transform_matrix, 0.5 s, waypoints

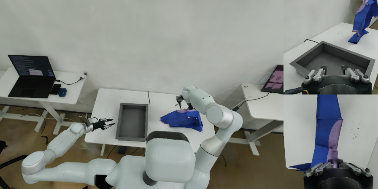R 548 -322 324, 14 -28 -95, 99 11 12, 11. L 423 291 230, 49 -71 -50, -82 -57 0, 38. Camera -105 45 1452, 56 2 -83, 8 -100 2
right matrix: -0.069 0.987 0.144 0.548 0.954 0.108 -0.280 -0.322 -0.292 0.118 -0.949 0.324; gripper: 0.011
left matrix: 0.288 -0.822 0.491 0.423 -0.408 -0.570 -0.713 0.291 0.866 0.005 -0.499 0.230; gripper: 0.038

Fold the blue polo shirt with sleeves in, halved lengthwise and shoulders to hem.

right matrix: -0.080 0.979 0.189 0.595 0.957 0.128 -0.261 -0.326 -0.279 0.160 -0.947 0.271; gripper: 0.000
left gripper: 0.037
